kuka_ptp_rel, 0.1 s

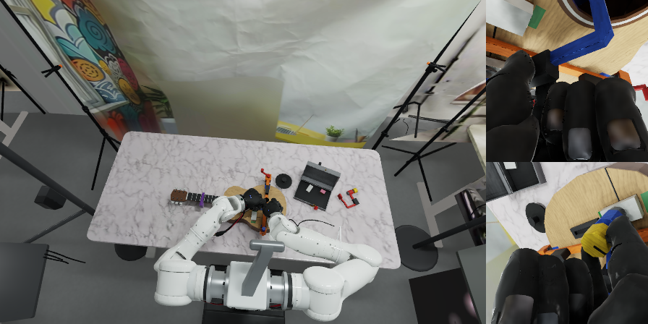R joints -53 -41 16 -129 -80 21 62, 367 -108 150, -1 1 -100, -97 -25 1, 22, tips 22 -135 208, 31 -153 191, 12 -122 113, 25 -126 115, 25 -115 98. L joints 77 -69 -53 -99 67 -20 -29, 407 -42 121, -28 -42 -87, 86 -51 -3, 15, tips -8 153 187, 1 165 190, -9 130 109, -4 126 98, 9 126 85. Camera -80 13 1416, 50 3 -87, 7 -100 0

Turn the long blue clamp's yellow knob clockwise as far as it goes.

R: PTP_REL {A1 -0.05, A2 -0.06, A3 0.00, A4 0.11, A5 -0.21, A6 -0.03, A7 0.32}
R: GRIP(41.2)
R: SET_thumb({thumb_x -8.0, thumb_y 4.6, thumb_z 3.0})
R: SET_index({index_x -3.3, index_y -8.5, index_z 6.1})
L: PTP_REL {A1 0.02, A2 -0.06, A3 -0.10, A4 -0.02, A5 0.29, A6 0.14, A7 -0.29}
L: GRIP(27.3)
L: SET_thumb({thumb_x -4.1, thumb_y -2.8, thumb_z 1.8})
L: SET_index({index_x -2.9, index_y 6.0, index_z 3.1})
